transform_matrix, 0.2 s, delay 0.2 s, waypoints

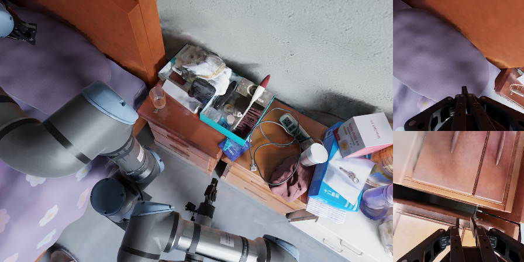R 309 53 -190, 96 26 0, -7 26 96, 26. L 272 806 362, 20 11 -97, 58 -81 3, 0. Camera 65 1 1072, 31 20 -93, 54 -84 0
right matrix: -0.252 -0.073 0.965 0.309 0.930 0.259 0.262 0.053 -0.269 0.963 0.003 -0.190; gripper: 0.026
left matrix: 0.788 0.584 0.197 0.272 0.575 -0.811 0.105 0.806 0.221 0.031 -0.975 0.362; gripper: 0.000

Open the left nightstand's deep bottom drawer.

right matrix: -0.560 -0.079 0.825 0.325 0.814 0.131 0.565 0.167 -0.153 0.988 -0.009 -0.227
left matrix: 0.786 0.585 0.198 0.272 0.576 -0.810 0.107 0.805 0.223 0.030 -0.974 0.362
